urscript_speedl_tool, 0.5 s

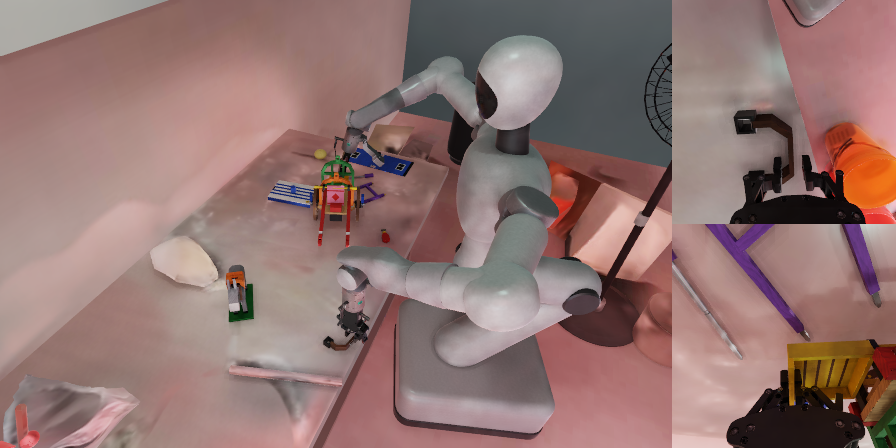R 11 946 1341, -26 97 3, -6 2 -100, 5. L 43 975 649, 0 100 1, 77 0 -64, 22. Camera 1016, 0 66 75, 100 0 0

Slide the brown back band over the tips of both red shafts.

speedl(in_tool([0.000, 0.000, 0.000, 0.00, 0.00, 0.00]), a=5) # right
rq_move(255) # right
speedl(in_tool([0.000, 0.000, 0.031, 0.00, 0.00, 0.00]), a=5) # left
rq_move(178) # left
